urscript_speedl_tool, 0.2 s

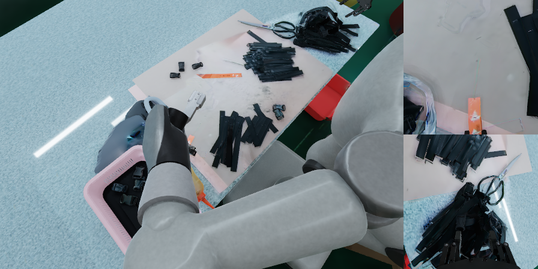R 547 623 786, -58 81 6, -42 -37 83, 45. L -64 783 278, 6 99 13, 91 0 -42, 19. Camera 795, 0 92 39, 100 0 0

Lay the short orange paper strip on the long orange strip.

speedl(in_tool([0.000, 0.000, 0.000, 0.00, 0.00, 0.00]), a=5) # right
rq_move(86) # right
speedl(in_tool([0.022, -0.039, -0.081, -0.01, 0.01, 0.01]), a=5) # left
rq_move(234) # left
